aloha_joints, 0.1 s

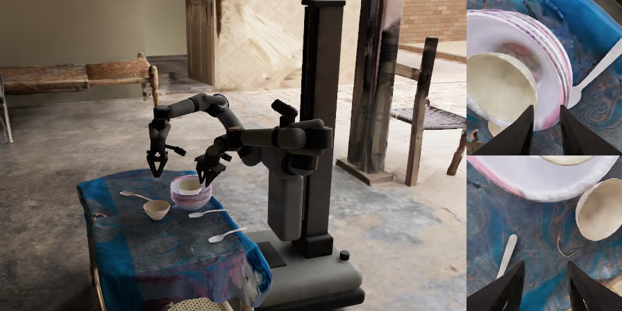R joints 32 156 73 -92 47 -42 -64, 537 -50 121, 13 33 -94, 30 89 35, 39. L joints -105 71 -82 -128 10 -5 -63, 380 69 115, 21 -24 -95, -58 75 -31, 24. Torso joints 80. Base. Camera 783 1736 846, -28 -90 -34, -96 29 0
[-1.829, 1.233, -1.433, -2.228, 0.167, -0.084, -1.107, 0.26, 0.565, 2.729, 1.272, -1.602, 0.827, -0.727, -1.118, 0.43, 0.080, 0.000, 0.000, 0.000]

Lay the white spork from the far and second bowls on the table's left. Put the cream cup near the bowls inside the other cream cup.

[-1.843, 1.290, -1.433, -2.221, 0.137, -0.174, -1.153, 0.35, 0.602, 2.805, 1.312, -1.537, 0.844, -0.735, -1.126, 0.44, 0.080, 0.000, 0.000, 0.001]
